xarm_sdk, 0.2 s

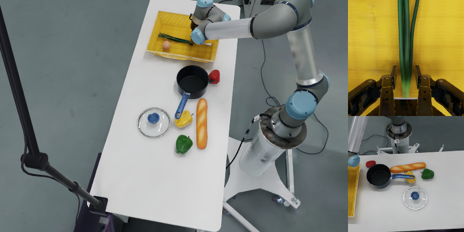R 699 -116 32, 15 8 -99, 49 -87 0, 34. Camera 36 826 1266, 30 -35 -89, -76 -64 0
arm.set_servo_cartesian([698.7, -116.1, 32.4, 179.9, -9.9, 29.3])
arm.set_gripper_position(326)

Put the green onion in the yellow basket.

arm.set_servo_cartesian([700.1, -116.6, 34.2, 179.8, -10.0, 29.3])
arm.set_gripper_position(381)
